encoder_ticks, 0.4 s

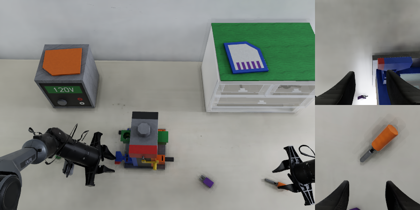R joints -39 95 -44 22 58 25, 209 -377 73, 5 35 -94, -98 -17 -12, 41. L joints -4 100 -41 -51 48 -52, 250 158 64, 0 -57 -82, 100 -2 1, 36. Camera 4 4 865, 51 0 -86, 1 -100 0
1605,3123,1544,2299,2705,2331,41,1998,3183,1579,1470,2593,1455,36

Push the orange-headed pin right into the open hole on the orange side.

1468,3175,1509,2332,2755,2397,40,1998,3183,1579,1470,2593,1455,36
